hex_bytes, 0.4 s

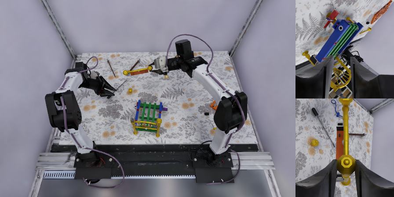R 4 669 572, -95 30 6, -15 -64 75, 25. L -208 806 522, 72 67 21, 50 -70 51, 25. Camera 949, -2 86 51, 100 2 0

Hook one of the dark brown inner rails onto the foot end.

2EE94F61870480ED98FFFD077EB9AAB06BC8A75A90
